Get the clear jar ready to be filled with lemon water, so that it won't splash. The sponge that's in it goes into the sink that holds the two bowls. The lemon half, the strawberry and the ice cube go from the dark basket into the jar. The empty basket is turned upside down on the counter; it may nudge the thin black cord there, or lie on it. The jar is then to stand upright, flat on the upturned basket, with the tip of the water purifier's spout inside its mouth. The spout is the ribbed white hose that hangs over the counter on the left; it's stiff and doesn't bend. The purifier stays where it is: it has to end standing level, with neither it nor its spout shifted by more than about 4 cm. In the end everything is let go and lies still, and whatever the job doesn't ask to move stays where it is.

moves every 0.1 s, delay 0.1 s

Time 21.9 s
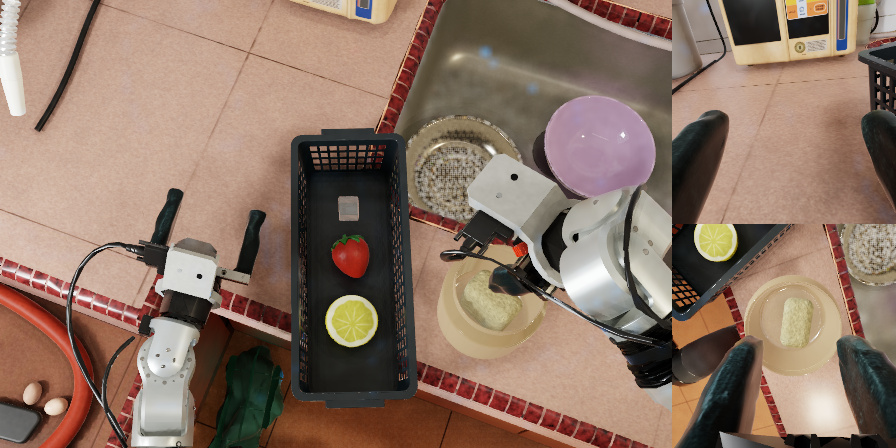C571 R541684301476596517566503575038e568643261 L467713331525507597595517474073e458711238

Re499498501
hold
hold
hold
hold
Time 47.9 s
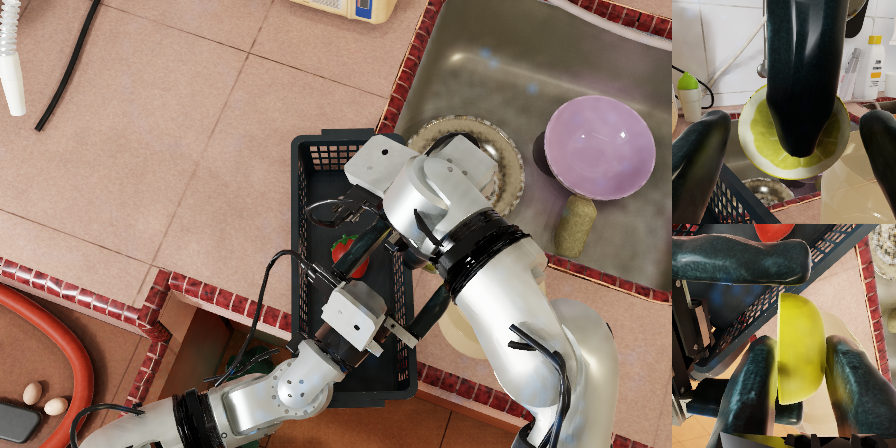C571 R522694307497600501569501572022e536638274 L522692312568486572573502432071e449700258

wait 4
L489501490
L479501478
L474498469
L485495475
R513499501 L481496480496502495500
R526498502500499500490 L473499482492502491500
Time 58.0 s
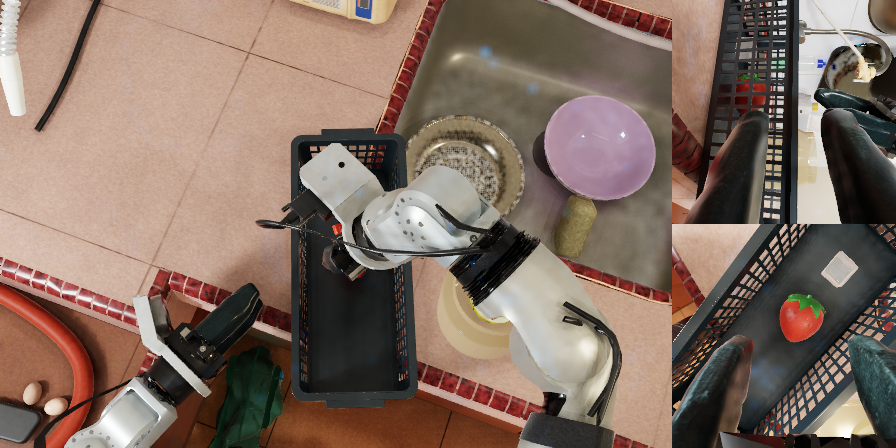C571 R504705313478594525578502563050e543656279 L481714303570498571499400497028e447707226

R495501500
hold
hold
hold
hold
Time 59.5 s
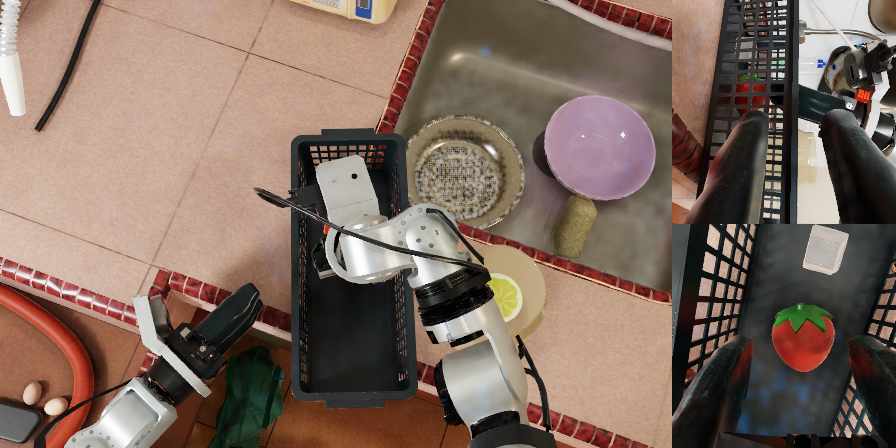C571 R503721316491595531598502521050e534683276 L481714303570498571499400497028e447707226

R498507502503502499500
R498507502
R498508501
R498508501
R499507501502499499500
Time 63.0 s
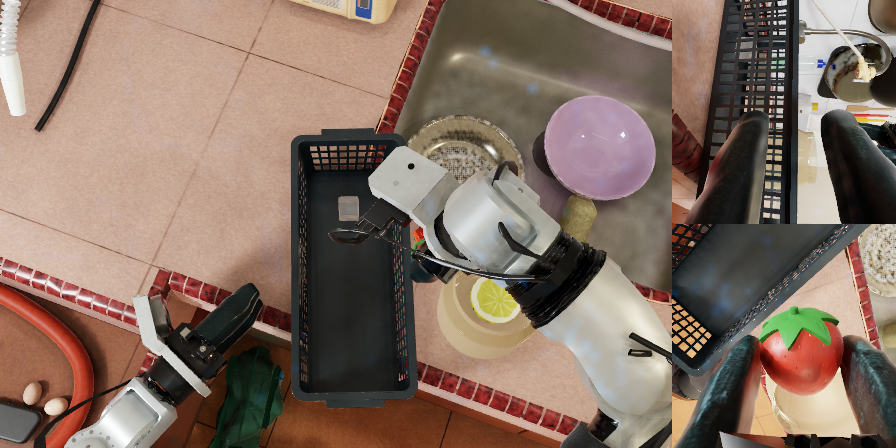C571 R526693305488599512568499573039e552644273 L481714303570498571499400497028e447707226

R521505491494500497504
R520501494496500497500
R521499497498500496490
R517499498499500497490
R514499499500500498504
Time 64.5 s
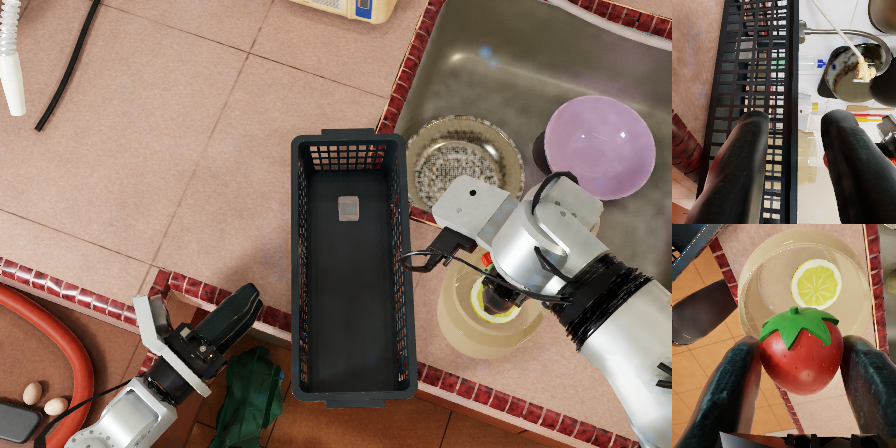C571 R542694298498600499566502575039e557638267 L481714303570498571499400497028e447707226

R501498505
R501498504502502500504
R500498503
R500499501501501500490
hold
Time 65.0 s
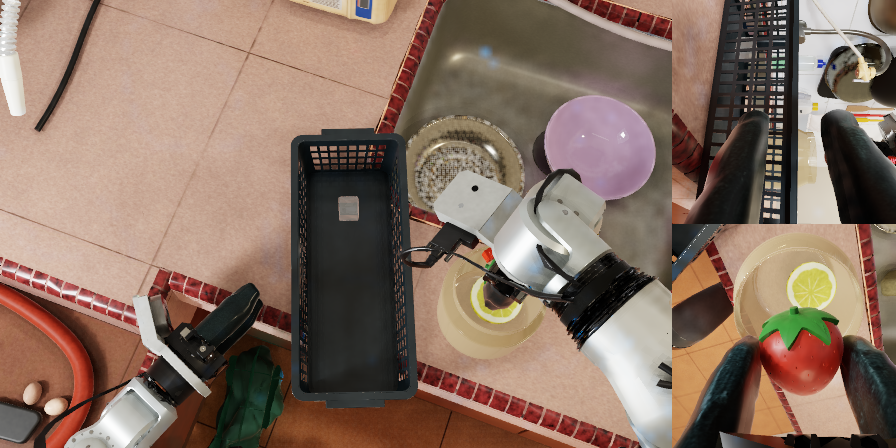C571 R542693299498600501566501575039e557638267 L481714303570498571499400497028e447707226

R499500500500500501504
hold
R500501499499500500490
R500510499
R500519499500500500504
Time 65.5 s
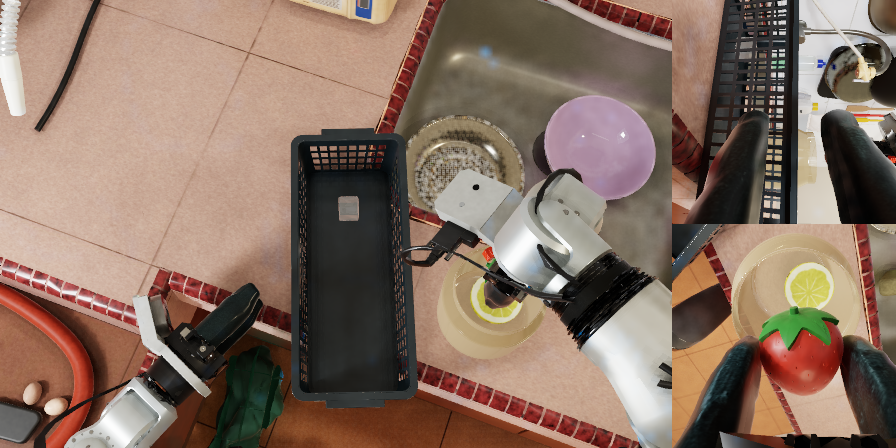C571 R543694299499600501567500575039e558638267 L481714303570498571499400497028e447707226

R498528499
R497532499500499501490
R496531500
R495526501501499502504
R494521501
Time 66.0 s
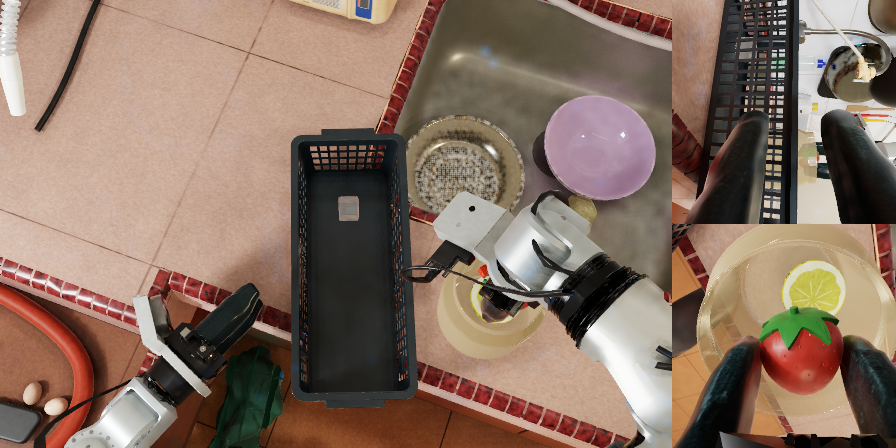C571 R544707299500600500567500574039e560645269 L481714303570498571499400497028e447707226

R495512501501499502490
R495509501
R496509500500499501504
R496511500
R496509500500499501490
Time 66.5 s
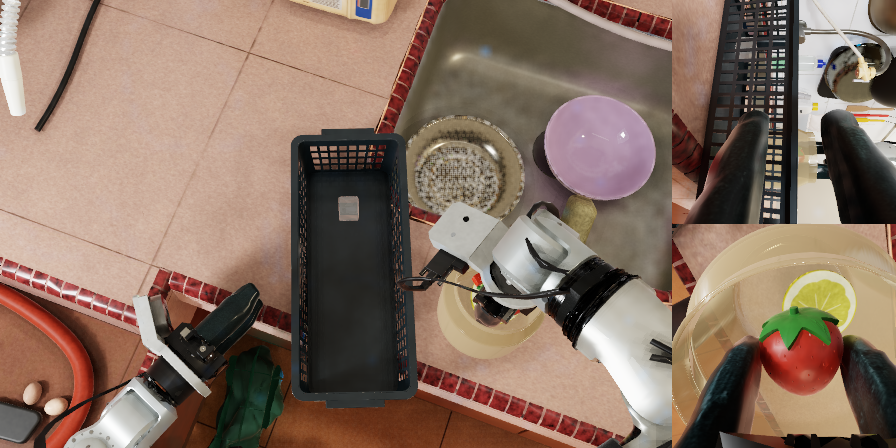C571 R544714299499600500567500574039e560649271 L481714303570498571499400497028e447707226

R496508501
R496508500500499501504
R496508500
R496506500500500502490
R496503500500500502514
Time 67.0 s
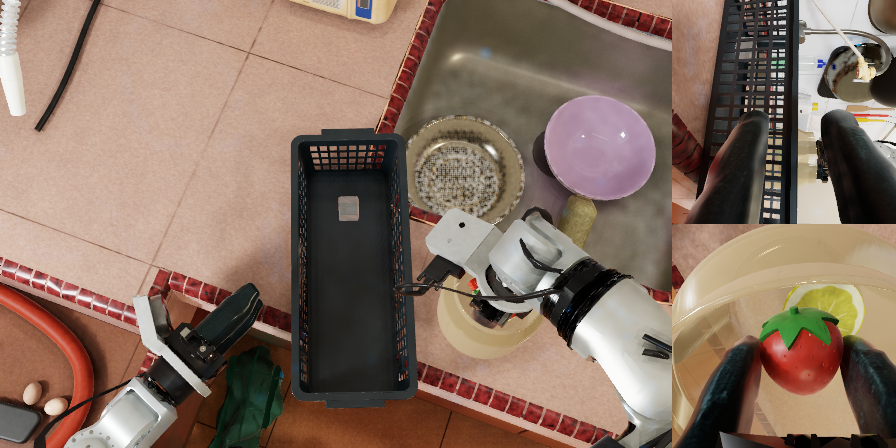C571 R543717299500600500567500575039e560651271 L481714303570498571499400497028e447707226

R496501500
R497500500500499501496
R498500500
R498500500
hold
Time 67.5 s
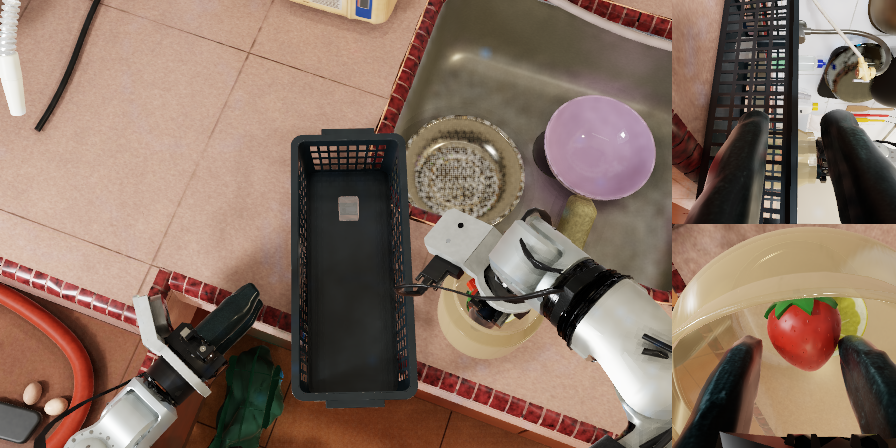C571 R543718299498600501566501575040e560651271 L481714303570498571499400497028e447707226

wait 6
R500476500
R500453500
R501440500
R503441499499502499500
R492463509502503502500
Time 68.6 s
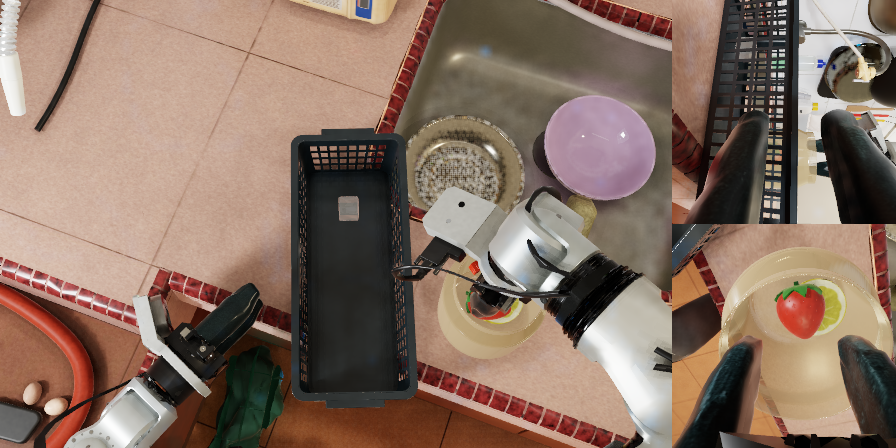C571 R541701300497600502565501576039e558643269 L481714303570498571499400497028e447707226

R482484519505505504500
R472496524506505506500
R478496517505503506500
R480498517505504506500
R475500521506505507500
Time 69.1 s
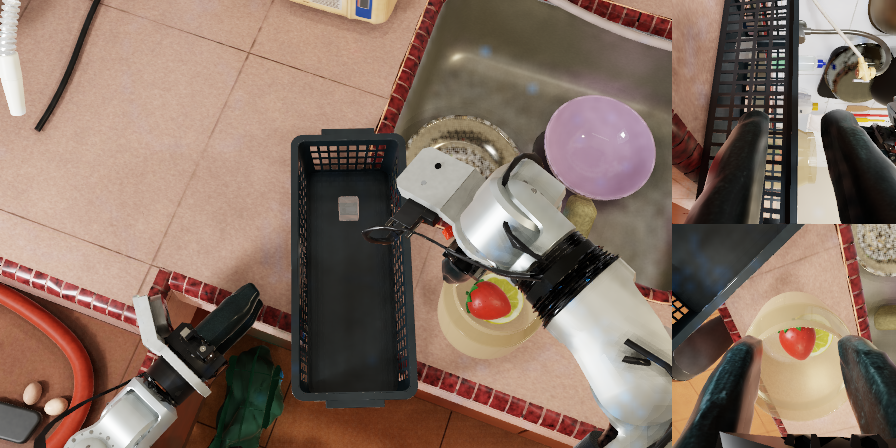C571 R532695306492599508567499574039e552640272 L481714303570498571499400497028e447707226

R468501526508506508500
R478499519506505507500
R479502518506507507500e488504505
R475506521507509508500e485507507
R472509523507511508500
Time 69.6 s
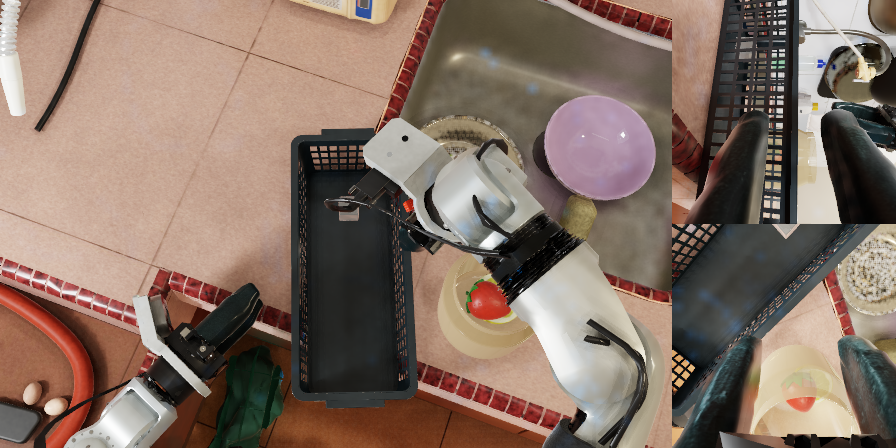C571 R521696315484597519572498570039e546644275 L481714303570498571499400497028e447707226

R474510524508514509500
R475509522508514509500
R478508519507513508500
R485503513504508506500
R489502511504507505500
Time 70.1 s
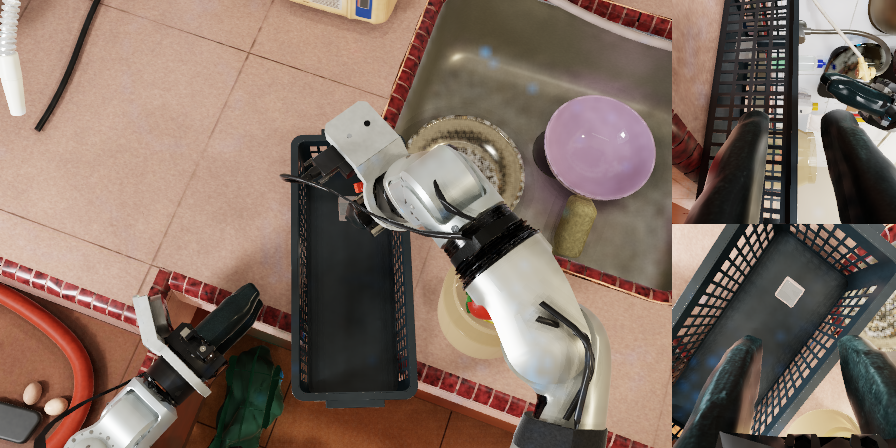C571 R509702323479593531582499557039e539651279 L481714303570498571499400497028e447707226

R491503510504507504500e496515503
R489504509503507504500e495517504
R492500509503506503500
R496498509503505502500
R496501507503504502500
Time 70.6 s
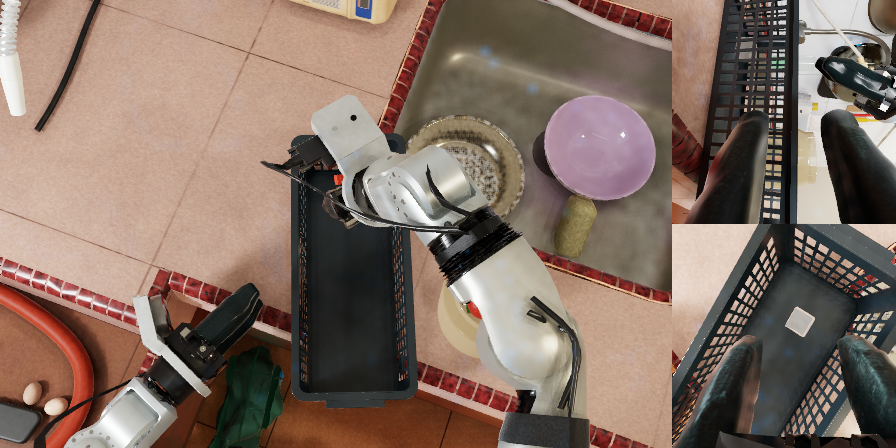C571 R504705327477590537587502549039e536656280 L481714303570498571499400497028e447707226

R495502507503504501500
R494502506502504502500
R494501504501503503500
R497500503501502502500
Re500506501
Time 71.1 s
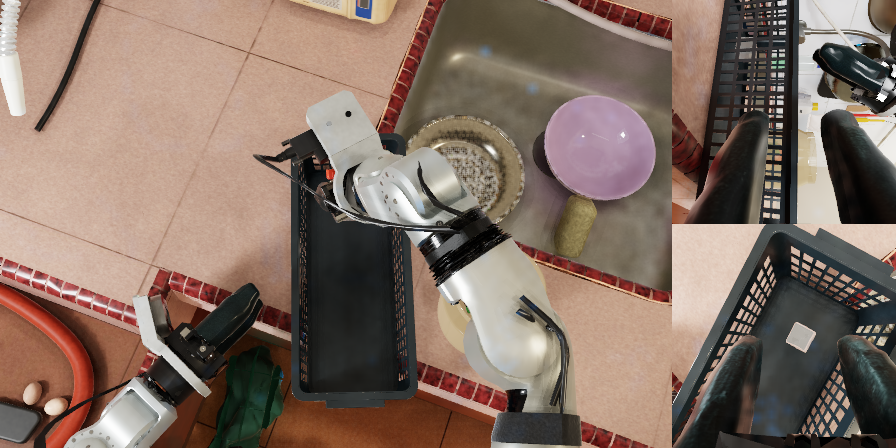C571 R502706329478589541589501545039e535658280 L481714303570498571499400497028e447707226

Re500505500
R502499501
R503498501
R502499500
hold
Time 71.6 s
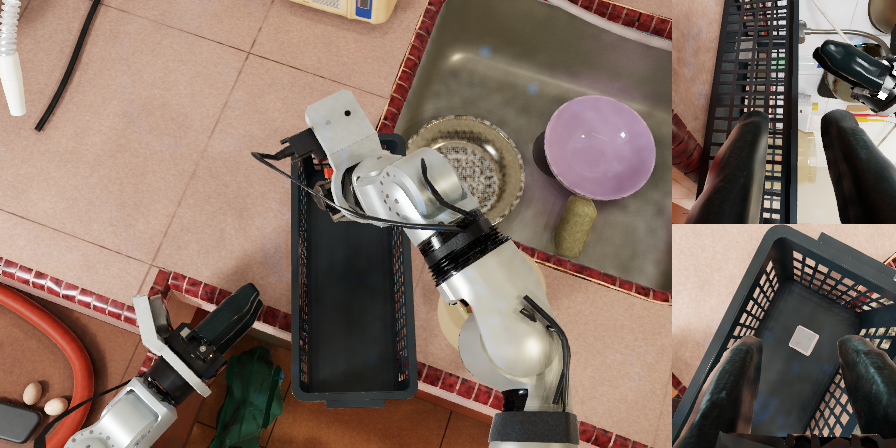C571 R501706329477588541590502544039e535659280 L481714303570498571499400497028e447707226

hold
hold
hold
hold
R501512502500508500500
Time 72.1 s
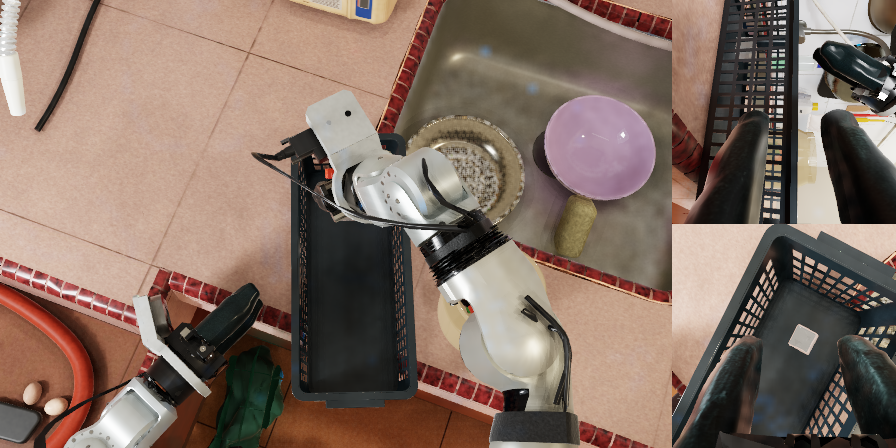C571 R501706329477588541590502545039e535660280 L481714303570498571499400497028e447707226

R502523503500516500500
R498528502500520502500
R496526503501521503500
R495525503501517502500
R495522502501512502500
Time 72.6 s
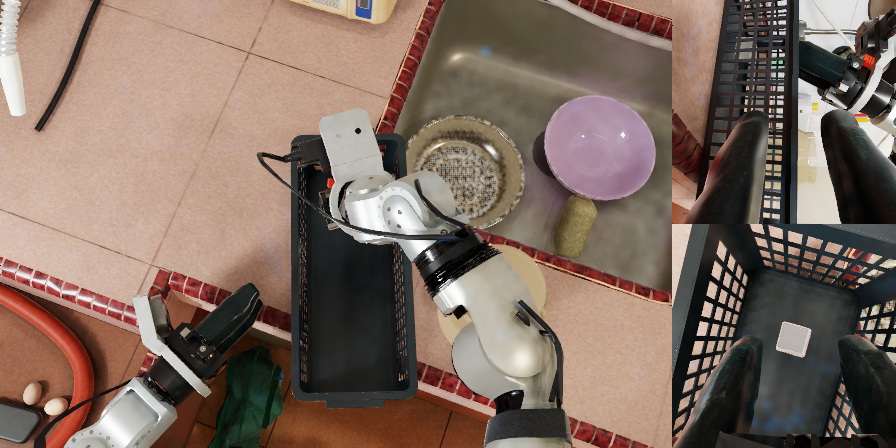C571 R503718330490589545598500522039e534668280 L481714303570498571499400497028e447707226

R497519502501509502500e491518496
R499513502501506501500e493514497
R500509503501504500500
R501507503
R499510501
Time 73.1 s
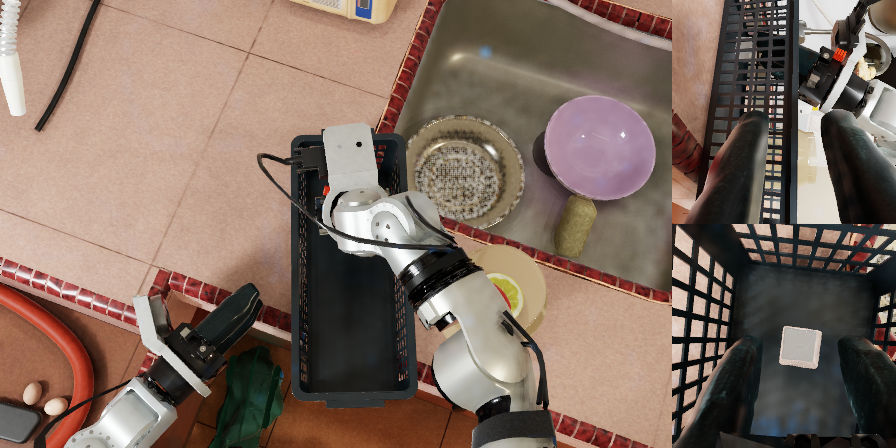C571 R503725331494589546599501510039e532674279 L481714303570498571499400497028e447707226

R498509500501501500500
R499509500
R498509500
R497508500
R498506500
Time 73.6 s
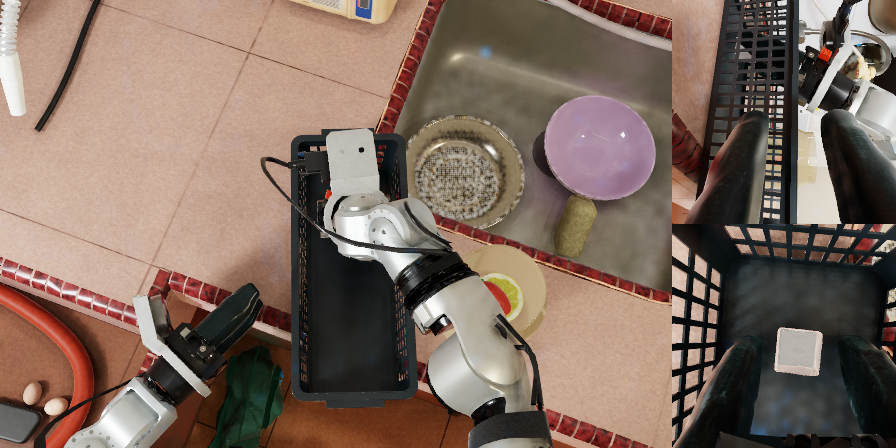C571 R503729331495589546600502508039e531676278 L481714303570498571499400497028e447707226

R498503500500500500474
R498502500500499499474
R497500500501499499487
R497499500501499499492
R496499500501499500492
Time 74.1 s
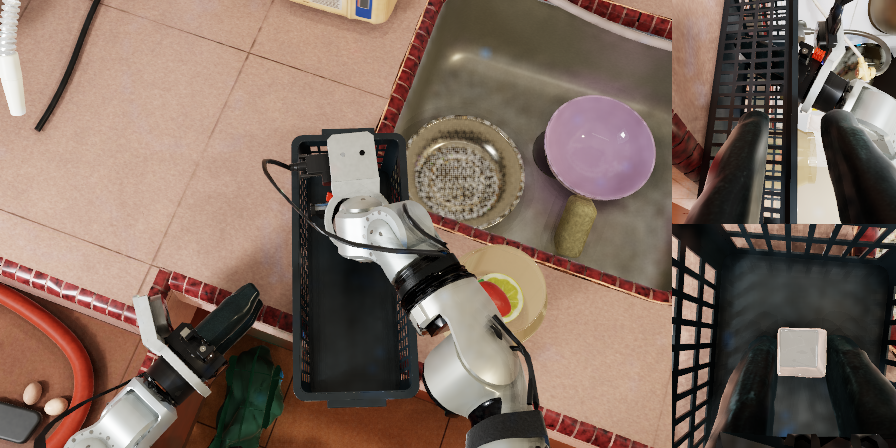C571 R503730331495589546600502508022e530676278 L481714303570498571499400497028e447707226

R497500500500499500492
R498499500
hold
hold
hold
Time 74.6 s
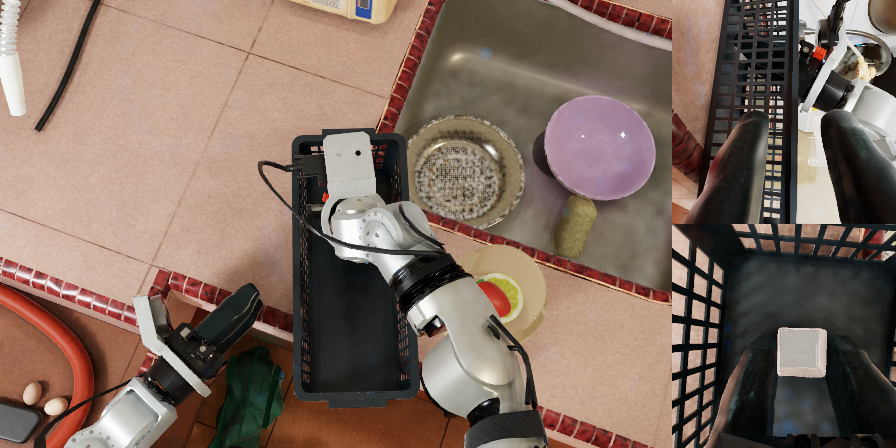C571 R502730331495589546600501508022e530675278 L481714303570498571499400497028e447707226

hold
R499478500500496500490
R498456500501492500490
R495451498500485502490
R492460495499479502490
R495467494498477501490
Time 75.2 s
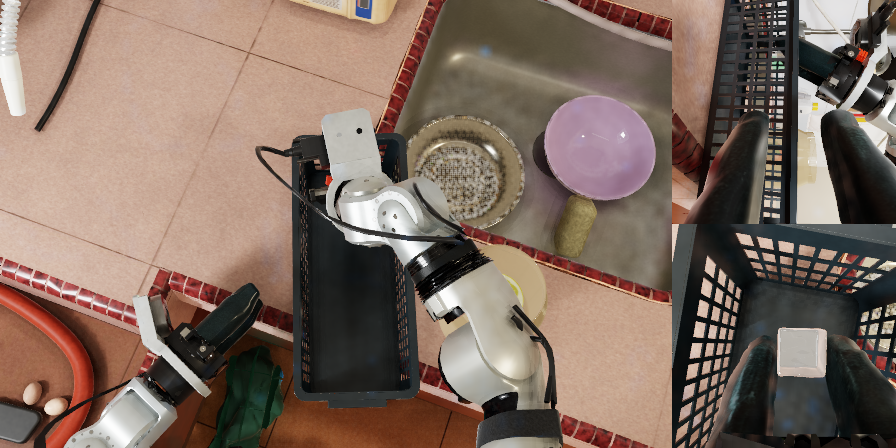C571 R503716332490588547598501520022e533669280 L481714303570498571499400497028e447707226

R500469495498477499490
R508463490498479498490
R516458484497481498490
R524469477494485496490
R526483472492488494490
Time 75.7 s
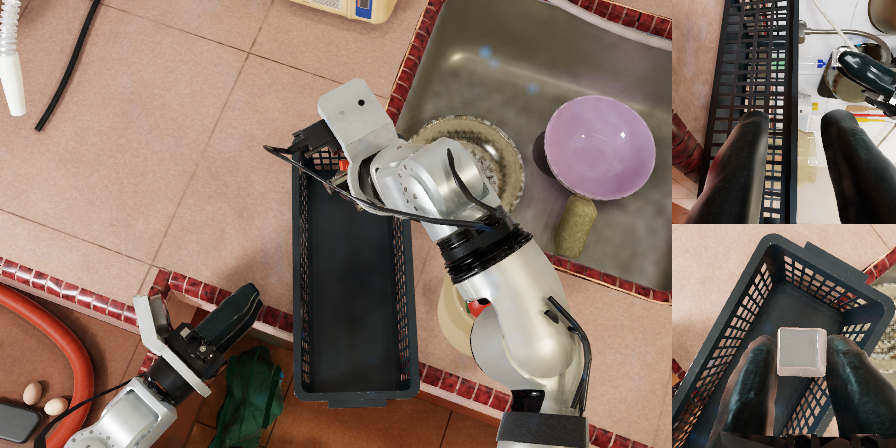C571 R505698328475588540586502550022e538656280 L481714303570498571499400497028e447707226

R529492471491490493490
R531495472491491492490
R532499473490492491490
R533502474490493491490e518481488
R522502484494496494490e511484491
